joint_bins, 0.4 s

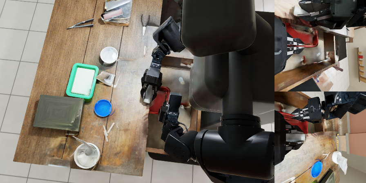R joints 17 -38 43 -128 12 36 34, 182 1 26, 11 71 -69, 99 -15 0, 31. L joints 40 28 -30 -122 -42 14 -51, 85 17 -20, -1 -66 -75, -100 6 -4, 6. Camera 203 248 948, 3 -28 -96, -99 -11 0

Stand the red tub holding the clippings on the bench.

142 118 126 120 129 122 120 0 128 128 128 128 128 128 128 0
